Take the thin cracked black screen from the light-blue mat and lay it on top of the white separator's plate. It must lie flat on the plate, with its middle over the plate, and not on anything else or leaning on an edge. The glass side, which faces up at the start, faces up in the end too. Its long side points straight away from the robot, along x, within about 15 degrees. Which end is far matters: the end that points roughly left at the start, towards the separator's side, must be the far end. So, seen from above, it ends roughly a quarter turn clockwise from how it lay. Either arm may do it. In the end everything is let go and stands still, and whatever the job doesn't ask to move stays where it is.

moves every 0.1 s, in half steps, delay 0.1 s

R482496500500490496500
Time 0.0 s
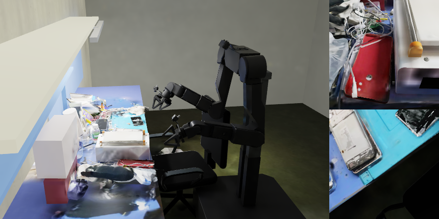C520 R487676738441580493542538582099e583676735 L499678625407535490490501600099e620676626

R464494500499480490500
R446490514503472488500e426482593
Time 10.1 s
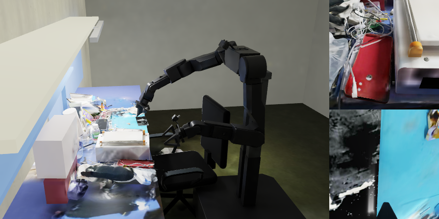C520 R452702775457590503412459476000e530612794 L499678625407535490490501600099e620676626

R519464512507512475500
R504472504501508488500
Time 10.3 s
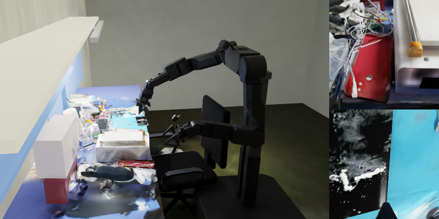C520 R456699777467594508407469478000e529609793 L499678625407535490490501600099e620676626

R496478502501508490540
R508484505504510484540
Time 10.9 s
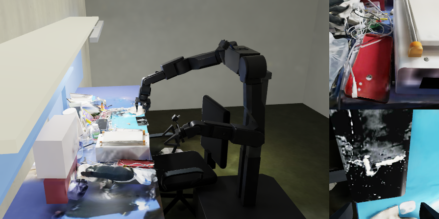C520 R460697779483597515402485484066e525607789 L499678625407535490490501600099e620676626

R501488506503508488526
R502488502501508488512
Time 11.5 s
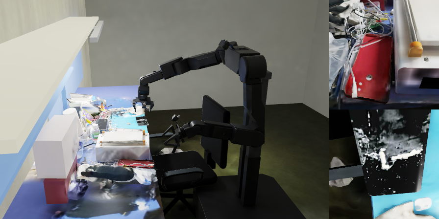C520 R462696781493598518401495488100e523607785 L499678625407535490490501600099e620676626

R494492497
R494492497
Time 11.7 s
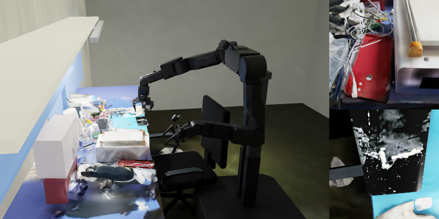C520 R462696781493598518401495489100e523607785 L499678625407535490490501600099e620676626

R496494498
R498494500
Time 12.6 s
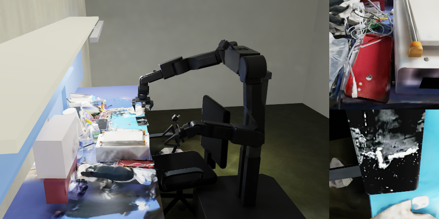C520 R461696780492598517401494489100e523606785 L499678625407535490490501600099e620676626

hold
R498520498500494498500
R495540493502488496500
R494548497506492497500
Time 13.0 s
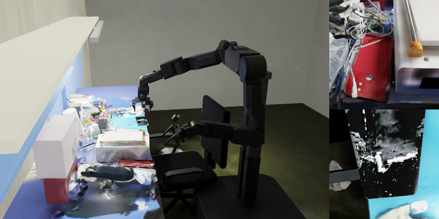C520 R461697780493599515401495486100e522607783 L499678625407535490490501600099e620676626

R497544492504494498500
R502538500
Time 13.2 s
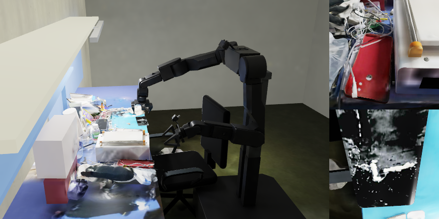C520 R459701778492598515402494483100e520608779 L499678625407535490490501600099e620676626

R509530511
R511532507
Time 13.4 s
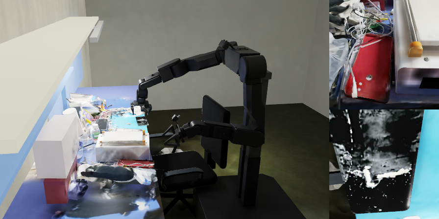C520 R459702779491598516402494482100e519609776 L499678625407535490490501600099e620676626

R510530503
R510532499
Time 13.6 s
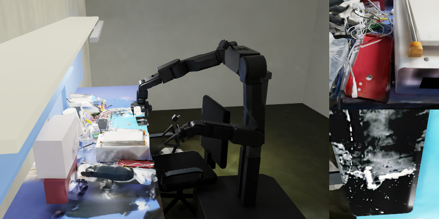C520 R458704779491598516402494483100e519609775 L499678625407535490490501600099e620676626

R510532501
R510530501502498496500
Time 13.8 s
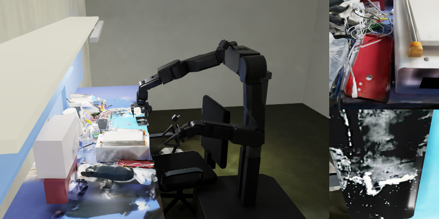C520 R459706779491598516402494482100e519610773 L499678625407535490490501600099e620676626

R510528501
R510524503
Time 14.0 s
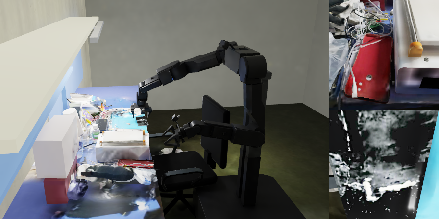C520 R458707779492598515402494482100e518611771 L499678625407535490490501600099e620676626

R512520503
R510516503
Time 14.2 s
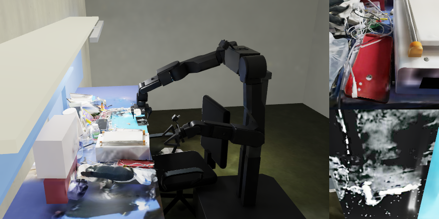C520 R459708779492598516402495482100e518612770 L499678625407535490490501600099e620676626

R508514501
R508514501
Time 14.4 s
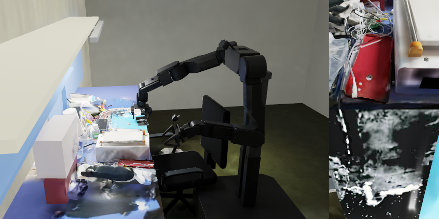C520 R459708779492598516402495482100e518612769 L499678625407535490490501600099e620676626

R508514497
R508512497
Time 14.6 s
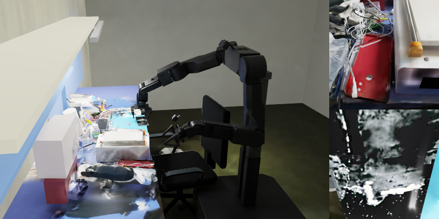C520 R459709779492598516402495482100e518613769 L499678625407535490490501600099e620676626

R504506500
hold
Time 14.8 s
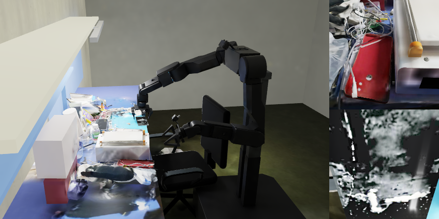C520 R460710779493598516402496482100e518613769 L499678625407535490490501600099e620676626

hold
hold
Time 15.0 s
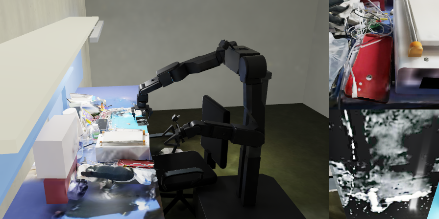C520 R460710779493598517402496482100e518613769 L499678625407535490490501600099e620676626

hold
R500504500
R500506500
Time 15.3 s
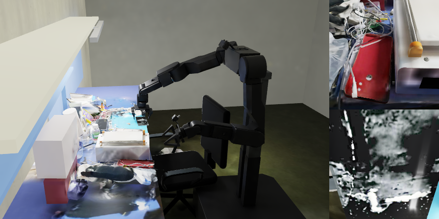C520 R460710779493598517402496482100e518613768 L499678625407535490490501600099e620676626

R502506500500500498494
R502504500500500498494
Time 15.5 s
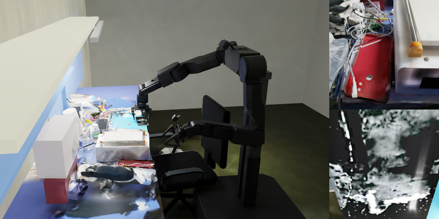C520 R459710779493598516402496481098e518614767 L499678625407535490490501600099e620676626

R502502502502502500489
R504502502500502500489
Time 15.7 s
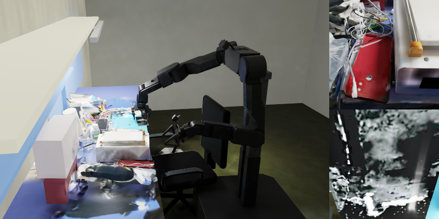C520 R459710779492598517402496481092e517614766 L499678625407535490490501600099e620676626

R504502498496500500489
R504502498498500498489
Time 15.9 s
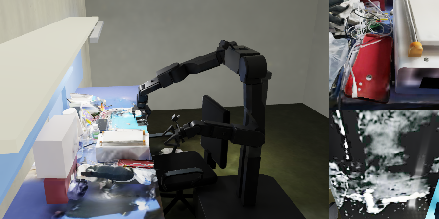C520 R459710779492598518402495481082e517614766 L499678625407535490490501600099e620676626

R506502499498500498489
R506502503500502498489
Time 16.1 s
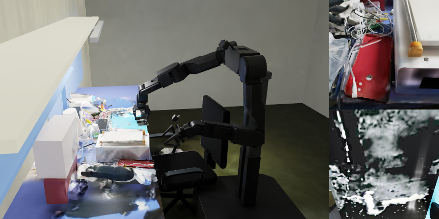C520 R459710779492598517402495481074e517614766 L499678625407535490490501600099e620676626

R504502500500500500489
R504502502500500500494
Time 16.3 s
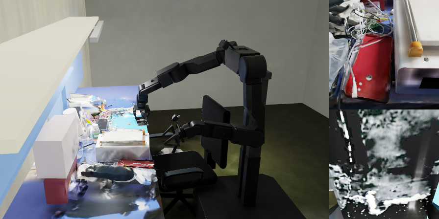C520 R459710779492598518402496481072e517614766 L499678625407535490490501600099e620676626

R504502502498500500494
R504502504500502500494
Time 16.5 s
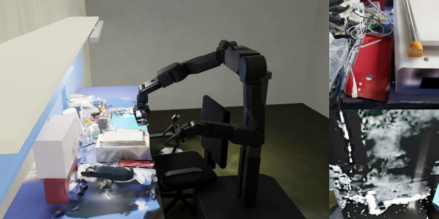C520 R459710779492598518402496481072e517614766 L499678625407535490490501600099e620676626

R504502504500500500504
R504502502
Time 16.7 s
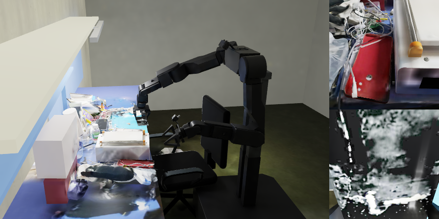C520 R459710779492598517402496481072e518614767 L499678625407535490490501600099e620676626

R502502504
R502502504
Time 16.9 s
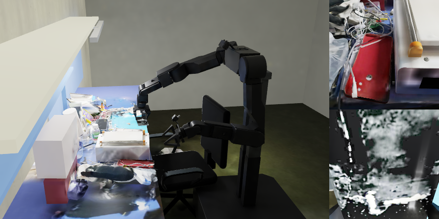C520 R459710779492598517402495481072e518614767 L499678625407535490490501600099e620676626

R502502504
hold
R502502504
R498484500500504498500
R494466495500506498500
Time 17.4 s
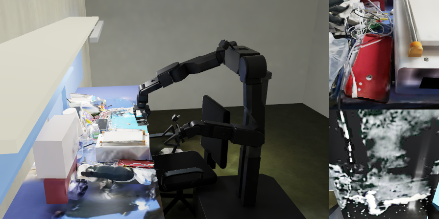C520 R460710779493598517402496481072e518614768 L499678625407535490490501600099e620676626

R486436480500516500500
R473410469497522506500
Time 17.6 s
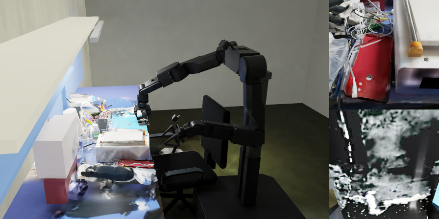C520 R462709779497598519401500486072e518613769 L499678625407535490490501600099e620676626

R458392441493526509500
R462390426493530509500
